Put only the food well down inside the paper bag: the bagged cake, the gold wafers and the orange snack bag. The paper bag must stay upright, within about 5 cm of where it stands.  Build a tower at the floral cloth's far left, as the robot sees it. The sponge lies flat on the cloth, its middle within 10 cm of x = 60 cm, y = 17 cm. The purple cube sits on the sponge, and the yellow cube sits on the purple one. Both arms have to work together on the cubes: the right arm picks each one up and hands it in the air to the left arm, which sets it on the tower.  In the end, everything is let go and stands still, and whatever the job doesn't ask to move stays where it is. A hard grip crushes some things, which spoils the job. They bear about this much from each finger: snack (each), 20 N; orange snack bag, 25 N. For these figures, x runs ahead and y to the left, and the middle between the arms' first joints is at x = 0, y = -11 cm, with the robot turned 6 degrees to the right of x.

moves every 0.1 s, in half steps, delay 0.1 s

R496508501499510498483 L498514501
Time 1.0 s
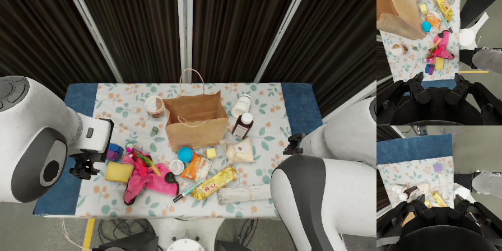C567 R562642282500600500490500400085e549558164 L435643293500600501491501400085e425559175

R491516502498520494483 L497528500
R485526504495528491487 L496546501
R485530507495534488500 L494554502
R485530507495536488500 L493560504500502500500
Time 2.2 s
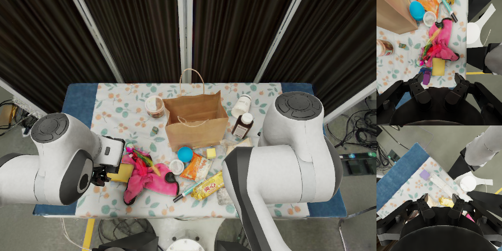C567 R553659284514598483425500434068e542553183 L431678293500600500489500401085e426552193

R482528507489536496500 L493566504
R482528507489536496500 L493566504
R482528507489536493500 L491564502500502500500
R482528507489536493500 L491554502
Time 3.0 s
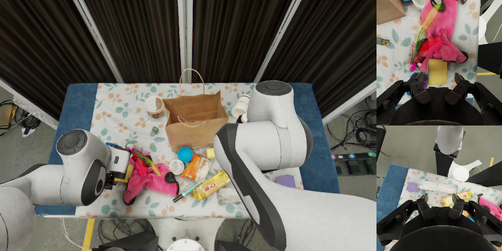C567 R546671285505593463401499484068e546551205 L429699293500600499487499401085e427550217

R482528507487536500500
R481528505488536502500
R481528508488536502500
R481528508488538502500
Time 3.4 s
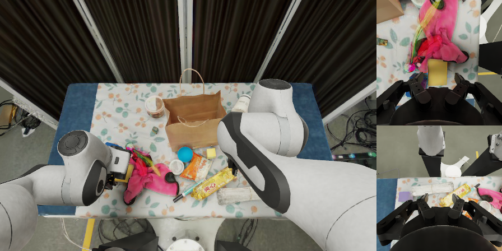C567 R542677286494589456401499511068e550552215 L429700293500600500486499401085e427551219

R479530507488536502500
R482530507490536503500
R481528508491536502500
R481528508491536505500
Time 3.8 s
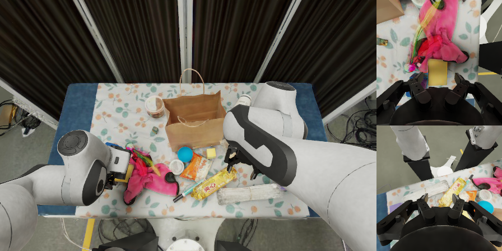C567 R538683287480586452408500538068e554554223 L429700293500600500486500401085e427551219

R479530507491536505500
R481532508492538506500
R482530507495538507500
R481530505495536507500
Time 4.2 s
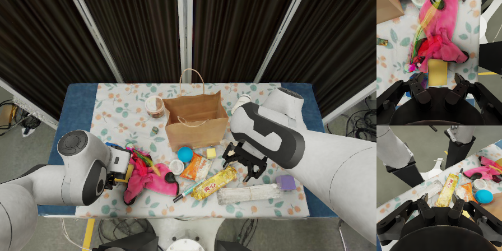C567 R534689288463582455422499562068e557556228 L429700293500600500486500401085e427551219

R483528504494532505500
R485520504495522504500
R491516505498518504500
R493512504497518503500
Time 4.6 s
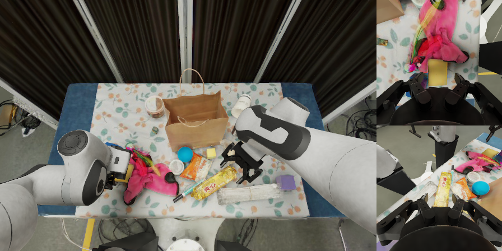C567 R531694289453579460435499576068e559557231 L429700293500600500486500401085e427551219

R491514502497516503500
R490516503497514503500
R493510504500510503500
R494510502498510501500e489502506
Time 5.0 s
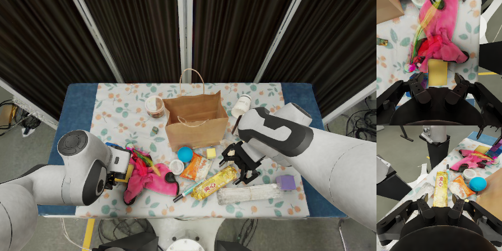C567 R530696289448577464443500582068e559558232 L429700293500600500486500401085e427551219

R494510502498514501500e489502506
R493508501498510501500
R497506500
hold
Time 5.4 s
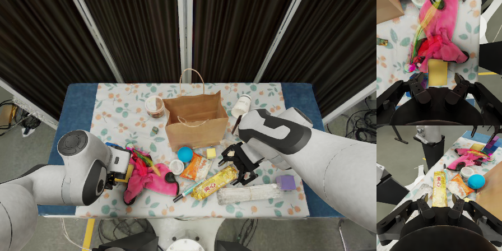C567 R529698290445577467448500586068e558558233 L429700293500600500486500401085e427551219

hold
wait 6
R503526500 L501524502
R508554501 L503548503
R506570501 L501560502
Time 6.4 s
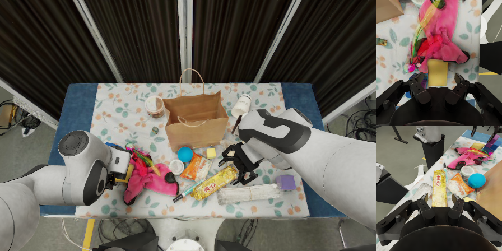C567 R530702290445577467448500586068e560560237 L429704293500600499486499401085e428551224

R503564503 L501550502
R498538504 L500530503
R498528501e485514523 L501524502
R500512500500498500473e482506512 L501512502502498499465
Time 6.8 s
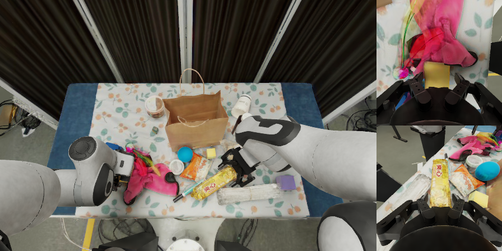C567 R530713290445576466448500586068e562565245 L429712294500600499486499401085e429554235

R498504501500498500473 L503504500502498499465
R498496501500500500476 L502498499500500500469
R504498499500502500486 L500498497500500500478
R500498497500500500495 L499498498500500500488
